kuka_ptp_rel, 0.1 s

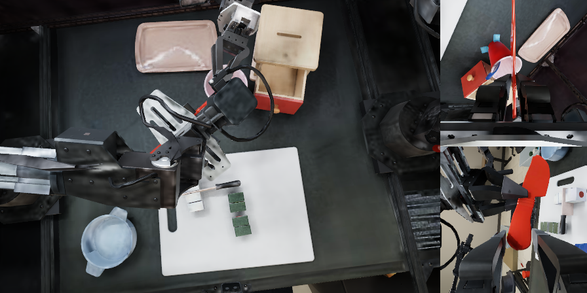R joints -39 21 -1 72 95 -37, 85 -22 261, -86 44 -26, 34 11 -93, 31. L joints -11 13 -10 34 87 -48, 39 30 242, 56 -10 -83, 70 59 40, 6. Camera -111 -7 714, 19 -1 -98, -12 -99 -1

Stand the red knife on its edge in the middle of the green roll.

R: PTP_REL {A1 -0.04, A2 -0.07, A3 0.08, A4 -0.11, A5 0.03, A6 0.07}
R: GRIP(49.1)
L: PTP_REL {A1 -0.05, A2 -0.07, A3 0.02, A4 0.02, A5 -0.02, A6 -0.01}
L: GRIP(0.0)
